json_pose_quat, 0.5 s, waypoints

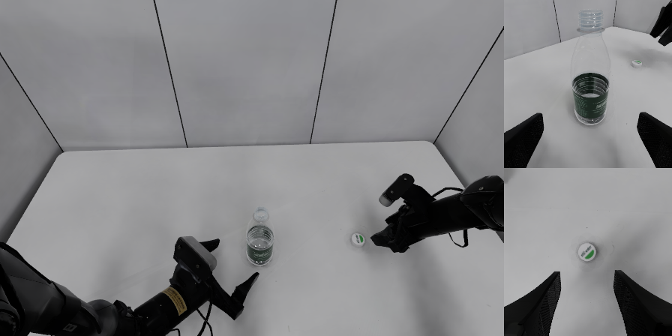R 349 -284 94, 33 32 -89, 68 -73 -2, 55. L 286 40 93, 68 -63 -37, -68 -73 0, 99. Camera 26 5 636, 69 -1 -73, -2 -100 0
{"right": {"position": [0.349, -0.284, 0.094], "rotation": [0.094, -0.905, -0.353, -0.218], "gripper": 0.055}, "left": {"position": [0.286, 0.040, 0.093], "rotation": [0.206, 0.769, -0.303, 0.523], "gripper": 0.099}}

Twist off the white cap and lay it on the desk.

{"done": true}
